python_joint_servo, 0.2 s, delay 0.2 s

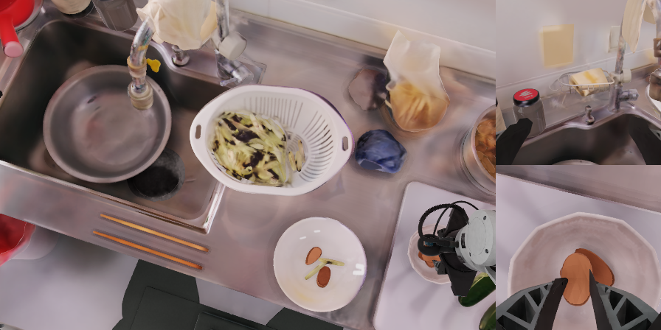R joints -134 48 91 -104 38 3 37, 353 -347 71, -1 0 -100, 98 20 0, 23. L joints 108 -47 -148 -86 -25 23 -81, 365 499 281, 83 -49 -26, -51 -86 -1, 82. Camera 173 -25 937, 27 9 -96, 31 -95 0
right.servo_j([-2.346, 0.838, 1.584, -1.812, 0.667, 0.048, 0.644])
right.gripper.move(0.023)
left.servo_j([1.882, -0.818, -2.580, -1.505, -0.428, 0.406, -1.419])
left.gripper.move(0.082)

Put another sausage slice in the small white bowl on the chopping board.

right.servo_j([-2.414, 0.823, 1.613, -1.794, 0.718, 0.110, 0.603])
right.gripper.move(0.036)
